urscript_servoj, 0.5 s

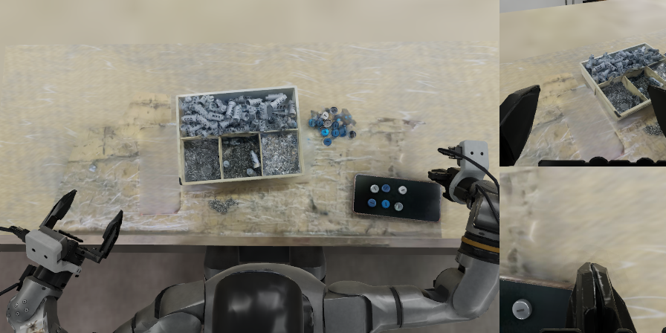R joints -13 -86 -7 17 59 75 40, 243 -363 29, 39 15 -91, -5 -98 -18, 0. L joints 52 65 115 -22 -87 71 -48, 164 277 227, 88 -37 -29, -38 -93 3, 82. Camera 151 4 860, 13 3 -99, 1 -100 -3
servoj([-0.2228, -1.4931, -0.1187, 0.2891, 1.0269, 1.3059, 0.6994]) # right
rq_move(255) # right
servoj([0.9067, 1.1384, 2.0092, -0.3801, -1.5140, 1.2376, -0.8324]) # left
rq_move(0) # left

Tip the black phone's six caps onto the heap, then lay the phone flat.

servoj([-0.2454, -1.5020, -0.0906, 0.2996, 1.0404, 1.3046, 0.6897]) # right
